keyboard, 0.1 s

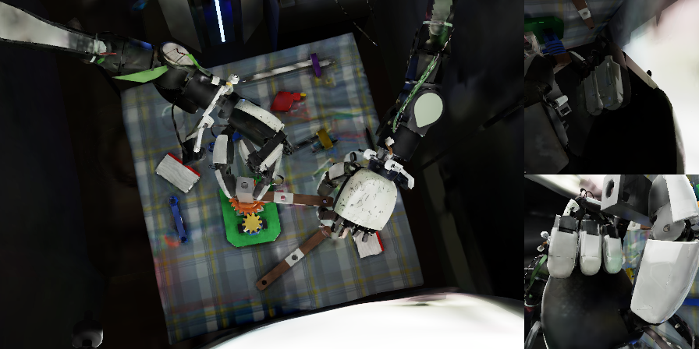R -29 947 162, -6 66 -75, -100 2 10, 24, tips 39 99 71, 40 48 77, 22 77 8, 37 76 -6, 51 75 -20. L 106 1011 156, -86 50 7, -8 0 -100, 16, tips 45 -89 66, 42 -45 68, 27 -70 9, 41 -69 -5, 55 -66 -17. Camera 1104, 0 98 20, 100 0 0

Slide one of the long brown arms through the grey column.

R> x15 L> a2 x16
